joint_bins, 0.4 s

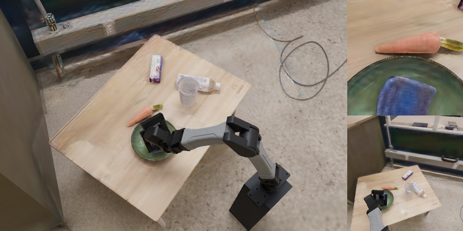R joints 34 120 79 -8 31 30, 454 227 26, 76 -10 -64, -14 -99 -1, 62. Camera -65 576 1311, 37 -33 -87, -66 -75 0

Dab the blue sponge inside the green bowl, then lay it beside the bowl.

108 86 115 116 93 104 171
